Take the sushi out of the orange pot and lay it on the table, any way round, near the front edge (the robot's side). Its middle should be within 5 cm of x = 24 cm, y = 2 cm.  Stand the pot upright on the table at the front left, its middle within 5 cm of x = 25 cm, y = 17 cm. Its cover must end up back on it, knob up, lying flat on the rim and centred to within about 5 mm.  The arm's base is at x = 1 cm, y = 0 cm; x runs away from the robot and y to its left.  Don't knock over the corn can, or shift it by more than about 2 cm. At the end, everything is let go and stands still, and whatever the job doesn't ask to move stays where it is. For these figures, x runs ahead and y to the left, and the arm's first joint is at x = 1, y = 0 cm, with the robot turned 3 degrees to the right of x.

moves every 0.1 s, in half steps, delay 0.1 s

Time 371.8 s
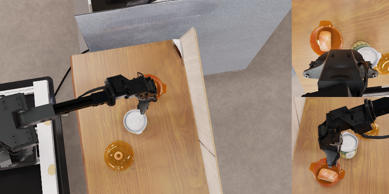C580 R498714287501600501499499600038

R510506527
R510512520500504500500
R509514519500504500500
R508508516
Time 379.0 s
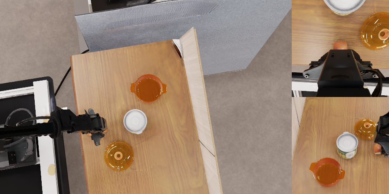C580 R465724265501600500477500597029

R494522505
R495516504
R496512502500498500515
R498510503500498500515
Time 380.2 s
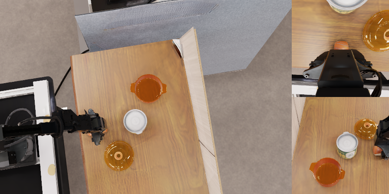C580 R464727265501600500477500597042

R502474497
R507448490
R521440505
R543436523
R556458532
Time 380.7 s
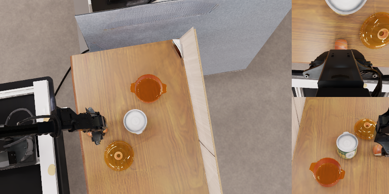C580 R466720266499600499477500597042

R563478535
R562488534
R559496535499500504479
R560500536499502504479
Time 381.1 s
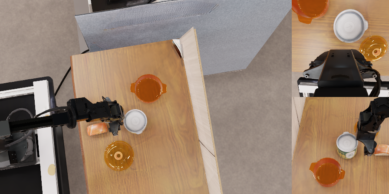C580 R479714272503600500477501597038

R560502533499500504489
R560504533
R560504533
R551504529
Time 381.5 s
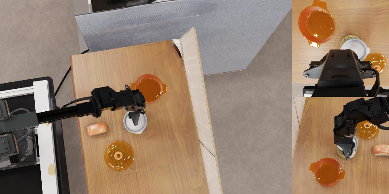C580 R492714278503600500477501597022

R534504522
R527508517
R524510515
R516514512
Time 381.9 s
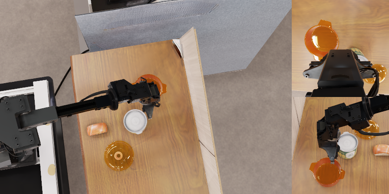C580 R500715282503600500476501597022

R512512511
R511508508
R507504507
R503506502
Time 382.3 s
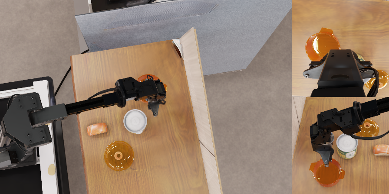C580 R504718284502600499476501597022

R497510500
R496512499
R498508499
hold
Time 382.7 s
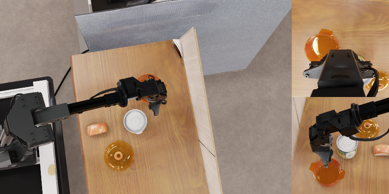C580 R504719284501600499476501597022

hold
hold
hold
R499516502
R499530502
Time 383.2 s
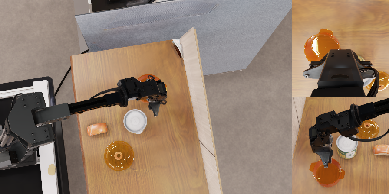C580 R504720284502600499476501597022

R497534500
R497528500
R499514502500500500478
R500506500500500500478
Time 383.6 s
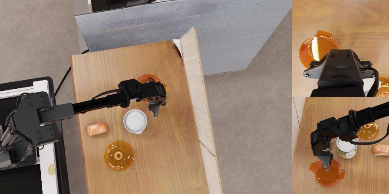C580 R504725284502600499476501597015

R500502500500500500492
hold
hold
hold
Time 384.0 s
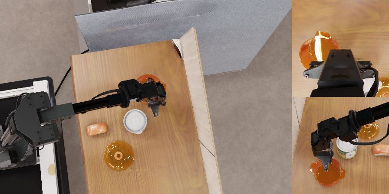C580 R504725285502600500477501597005

R502478501
R503452502
R502444501
R502446501
R504458501
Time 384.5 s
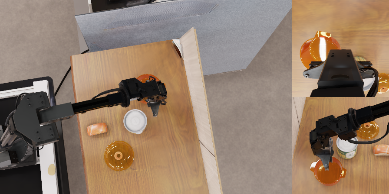C580 R503722284499600499477501597004

R503476500
R500486500
R499488502
R500486500
R500486500
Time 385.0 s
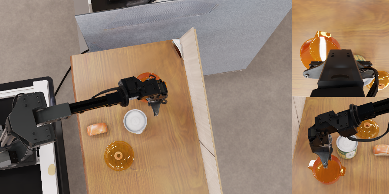C580 R504719284500600499477501597004

R500490500
R500494500
R500496500
hold
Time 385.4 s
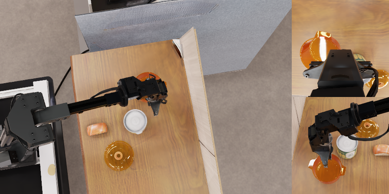C580 R504718284500600499477501597004

hold
R487494501500492500497
R474488501500486500497
R451486510500484500497
R437490516501484498497
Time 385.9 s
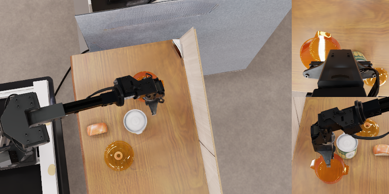C580 R502716285500600499474501596004

R446490518501486498497
R446492520502486497497
R438498522502486497497
R440498521501486498497
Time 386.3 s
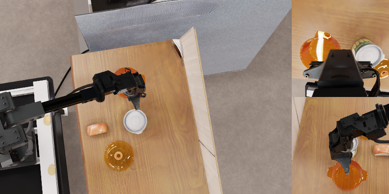C580 R488714288498600499464500593004

R440502521502486497497
R436510521502486497497
R442510520501488498497
R452518515500488497497
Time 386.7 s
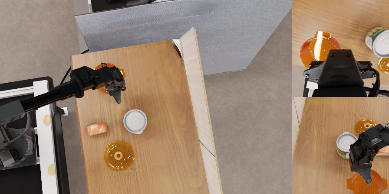C580 R475715292498600500455500589004

R460528511500488497497
R467530508501490498497
R475524507501492498497
R488514503
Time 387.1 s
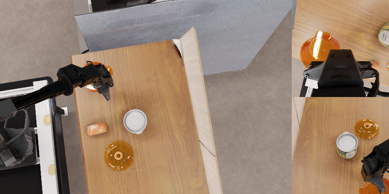C580 R468720294499600499449500586004

R496516502
R497522500501498498497
R497522498
R496522499500496500497
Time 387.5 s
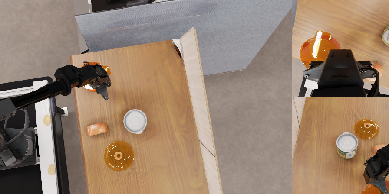C580 R467722294500600500448500585004

R497522500
R498524499
R497522498
R498516499500498500518
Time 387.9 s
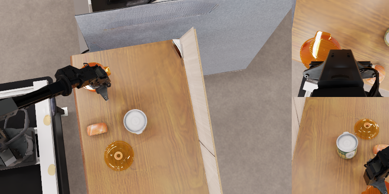C580 R466724295501600501447499585004

R497512498500498500518
R498510499500498500512
R500508500
R498508499
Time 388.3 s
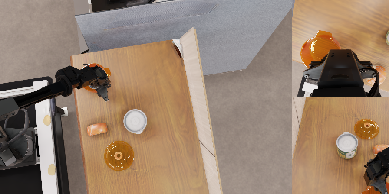C580 R466725294501600501447499585020

R498508499
R498508499
R500504500
hold
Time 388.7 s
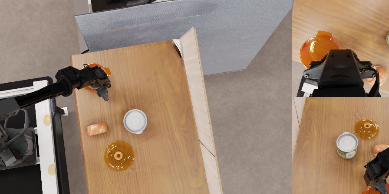C580 R466726294501600501447499585020

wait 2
R502478501
R503454502
R508448481
R519450467
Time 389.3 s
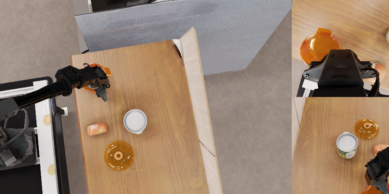C580 R465723294499600499445500584020

R521468443
R524484429
R526488430500508500500
R521494426499508502519
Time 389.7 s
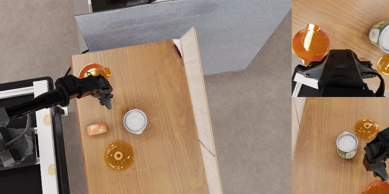C580 R470718285501600500442500581020

R521494422500506500519
R519494425500506500510
R519496425500508500500
R519496422500508500500
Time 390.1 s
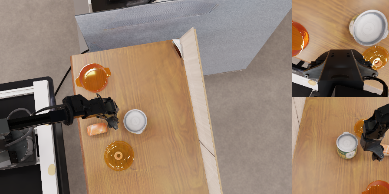C580 R474718272501600499441501581039

R518496427500508500500
R519496425500508500500
R518496430500506500500
R517496438500508500500
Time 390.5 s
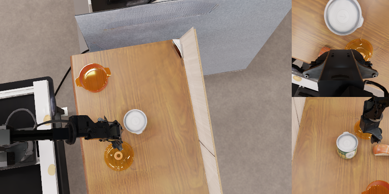C580 R477717258502600498441502581039

R513496455502508501500
R507506463500506503500
R507512470
R505512476
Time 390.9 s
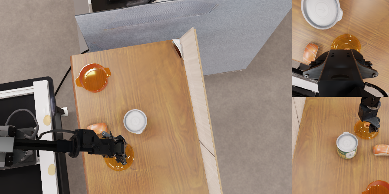C580 R479718250501600498442502582039

R505508479
R507506480
R507502487
R502504494
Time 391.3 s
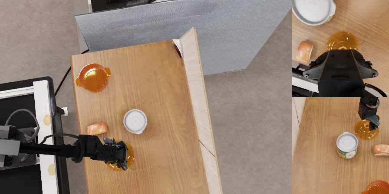C580 R480720247499600498443501582039

R498508496
R495512497
R495510497
R496506495
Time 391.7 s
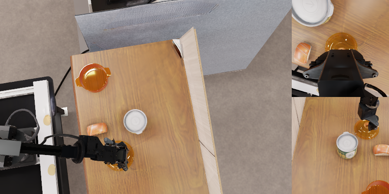C580 R480721246501600498443503582039

R498502496
hold
R501500496
R501500496
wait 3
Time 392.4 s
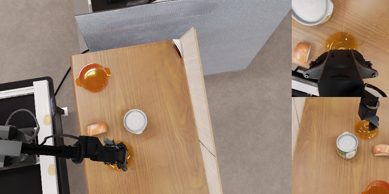C580 R480722246501600498443502582039

hold
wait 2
R501512498
R502524494
R499528494
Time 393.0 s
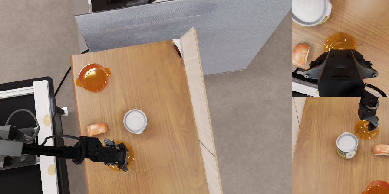C580 R480723246502600498443503582039

R497522498
R497512500502500501461
R497504500502500501461
R498502499499500502477
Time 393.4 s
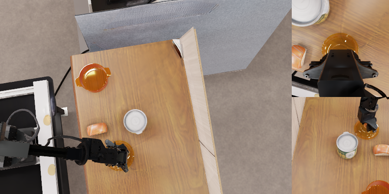C580 R480727245502600499444502583024

R500502500500500500479
R498502499500500500479
R500502497500500500479
R503480500
R506460499
R506450499
R507448500
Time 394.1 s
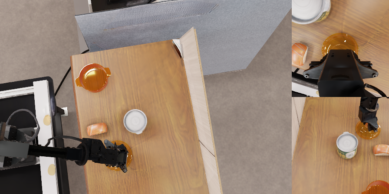C580 R479725245498600499444500583023

R506464499
R503482500
R502488501
R503488500
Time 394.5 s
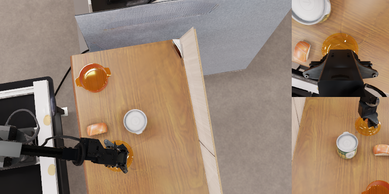C580 R480721245499600499444501583023

R501490498
R500494500
R500496500
hold
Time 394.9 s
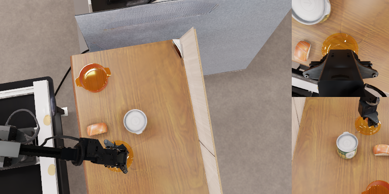C580 R480719245500600499444501583023

hold
hold
R497484510500496500490
R497466522500494500490
R491462543498492499490
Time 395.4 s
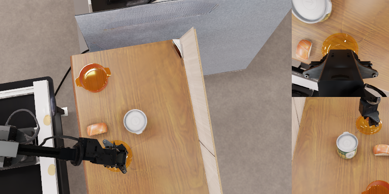C580 R479717245499600499444500583023

R484466557500494497490
R485472563501492498490
R480484566500490500490
R476494571500492500490
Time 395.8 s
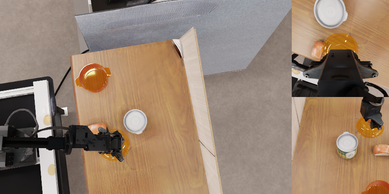C580 R478710254501600499443501582023

R474498575499490502490
R474500575499488502490
R473502576499490502490
R473504572499490502490
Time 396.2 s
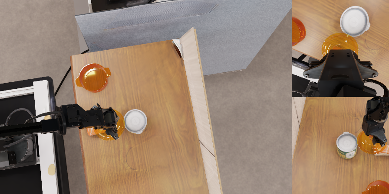C580 R474709268501600500441500580023

R470504572499488502490
R469504574499490502490
R473504572499490502490
R473506572497488500490
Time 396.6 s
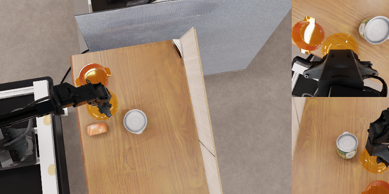C580 R469709282501600501438500578023

R474506570497490500490
R474508565499490502490
R480510545499492502490
R486516534499492502490
